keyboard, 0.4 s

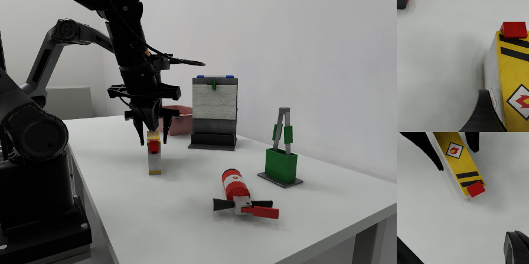R -94 102 531, 14 91 40, 95 0 -32, 0. L -116 169 662, 12 77 -62, -98 0 -19, 51. Camera 243, 0 22 97, 100 0 0

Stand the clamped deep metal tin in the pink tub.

L> w1 x2
